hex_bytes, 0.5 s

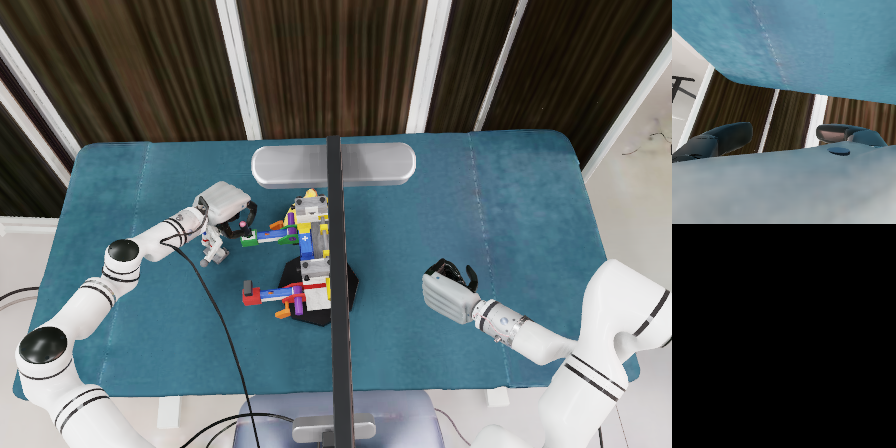R 224 980 452, 29 60 74, -95 24 19, 51, tips -12 91 129, -26 132 150, -24 69 86, -40 74 74, -55 78 62. L -204 1036 573, 28 96 -8, 54 -9 84, 15, tips -13 98 115, 3 115 148, 10 72 83, 28 75 80, 45 79 71. Camera 1238, -1 87 49, 100 1 0

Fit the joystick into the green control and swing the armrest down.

8008008008008008007BC8008008008008008008008008008008008008008008007FE80A823800800800FFF800800800800800800800800800800800800800800800
